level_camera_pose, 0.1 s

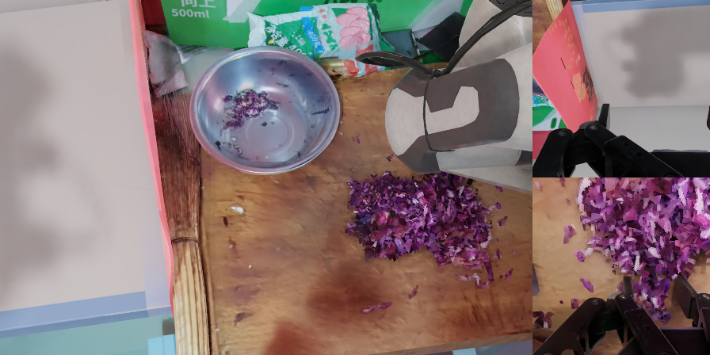R 238 956 519, 0 100 -1, -96 0 29, 44. L -302 566 249, -2 89 46, -100 2 -8, 87. Camera 969, 0 88 47, 100 0 0
R560739380500600499404500529044 L425641312498589546400502492087

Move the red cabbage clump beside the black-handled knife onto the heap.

hold
